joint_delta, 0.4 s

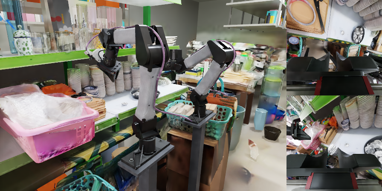R joints -11 61 29 28 -48 25, 328 -156 229, 80 59 -5, 51 -73 -46, 34. L joints -14 80 79 -48 7 -37, 335 102 233, 60 -27 -75, 19 -87 46, 22. Camera -403 723 434, 62 -72 -29, -76 -65 0

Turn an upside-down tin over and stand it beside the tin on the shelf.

R585406435612605695493 L526536590423633418500
